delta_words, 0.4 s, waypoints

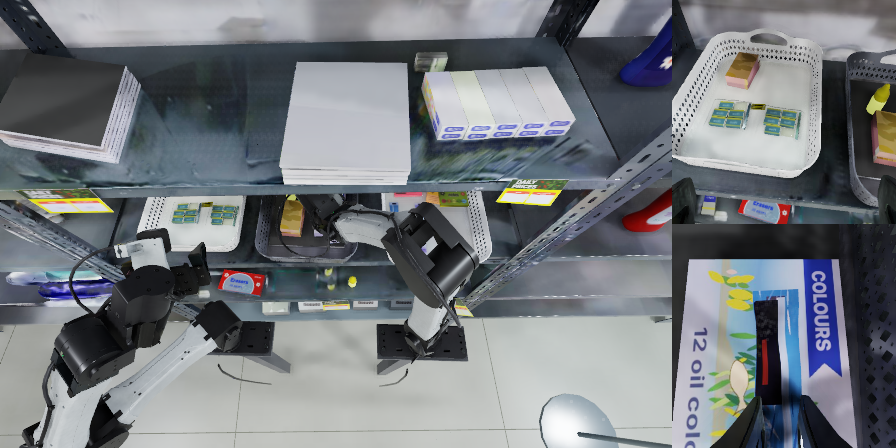R -22 806 458, 0 77 64, 100 -2 3, 19. L -315 601 252, -9 45 89, 99 -4 12, 89. Camera 1241, -1 89 46, 100 2 0

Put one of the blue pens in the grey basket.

R left 5 up 3 away 11 tipaway 1 tipleft 1 close 2 L right 0 tipaway 0
